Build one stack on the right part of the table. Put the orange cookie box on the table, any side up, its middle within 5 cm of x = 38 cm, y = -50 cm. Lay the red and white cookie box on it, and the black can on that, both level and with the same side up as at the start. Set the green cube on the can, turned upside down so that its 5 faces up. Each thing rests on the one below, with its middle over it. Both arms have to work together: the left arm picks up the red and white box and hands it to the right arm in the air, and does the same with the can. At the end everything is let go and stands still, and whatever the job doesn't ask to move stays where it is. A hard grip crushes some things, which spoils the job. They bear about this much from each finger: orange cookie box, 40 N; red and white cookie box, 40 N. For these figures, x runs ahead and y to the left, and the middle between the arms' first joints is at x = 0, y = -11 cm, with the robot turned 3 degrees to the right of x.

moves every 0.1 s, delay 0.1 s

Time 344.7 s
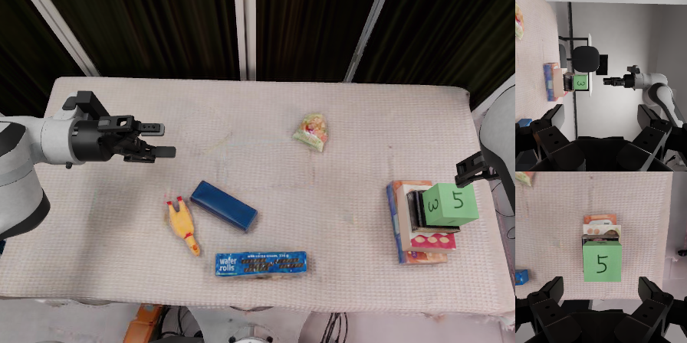C569 R593644298499600500600501497085e541550194 L457646318600500500500400500085e362587219

hold
hold
hold
hold
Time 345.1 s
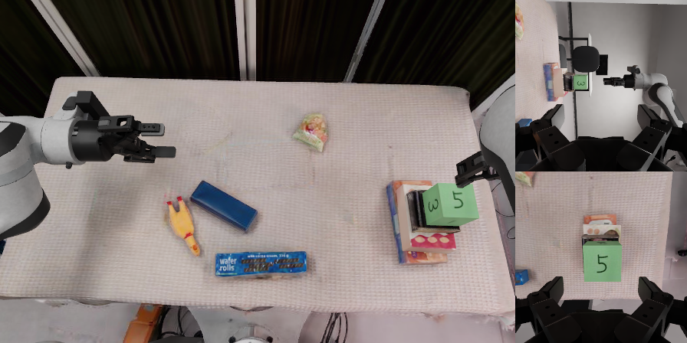C569 R593644298499600500600501497085e541550194 L457646318600500500500400500085e362587219

done
